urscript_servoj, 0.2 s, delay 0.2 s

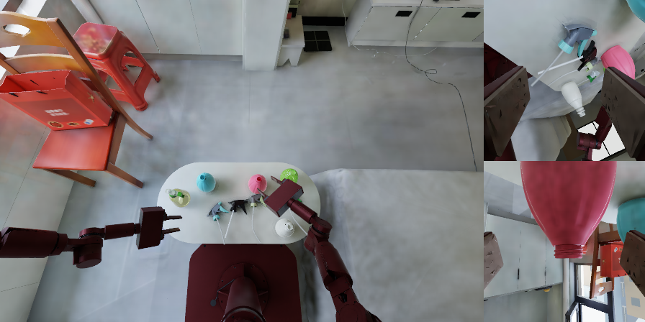R joints 117 -113 -48 -42 60 43 43, 468 -104 139, 62 56 -55, -67 74 0, 74. L joints 29 46 40 -80 -57 -28 -126, 309 269 137, 15 -76 -63, 89 -19 43, 45. Base. Head 0 70. Camera 271 1 977, 34 0 -94, 0 -100 0
servoj([2.0504, -1.9651, -0.8343, -0.7257, 1.0531, 0.7533, 0.7496]) # right
rq_move(1) # right
servoj([0.5011, 0.8026, 0.6908, -1.4013, -0.9865, -0.4916, -2.1936]) # left
rq_move(99) # left
set_base([0.000, 0.000, 0.0000])
set_head([0.0000, 1.2212])

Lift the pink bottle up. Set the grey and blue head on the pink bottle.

rq_move(0) # right
servoj([0.8330, 0.9227, -0.0120, -1.4763, -0.8455, 0.2464, -1.7376]) # left
rq_move(106) # left
set_base([0.000, 0.000, -0.0011])
